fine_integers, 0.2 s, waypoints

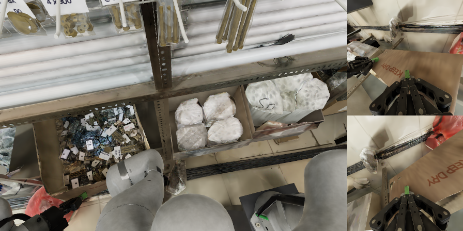R 258 137 117, 44 13 -89, 22 94 25, 0. L 227 365 119, 48 -59 -64, 16 78 -60, 0. Camera 100 -10 1002, 43 -10 -90, -22 -98 0
25819,13723,11736,3770,26663,2683,0,22654,36505,11864,-195,24514,-8927,31

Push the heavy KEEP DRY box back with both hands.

25441,13540,11675,3775,26670,2676,2,22185,36396,11723,-197,24502,-8912,0
